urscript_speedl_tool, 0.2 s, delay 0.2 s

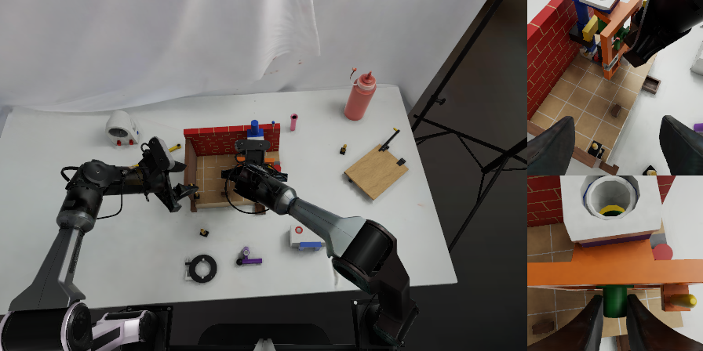R -28 791 379, 0 86 50, 100 3 -5, 17. L -190 699 320, 61 72 35, 51 -1 -86, 61. Camera 940, -1 91 42, 100 1 0

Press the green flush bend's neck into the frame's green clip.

speedl(in_tool([-0.022, 0.007, 0.028, -0.04, -0.05, -0.02]), a=5) # right
rq_move(255) # right
speedl(in_tool([0.000, 0.000, 0.000, 0.00, 0.00, 0.00]), a=5) # left
rq_move(98) # left
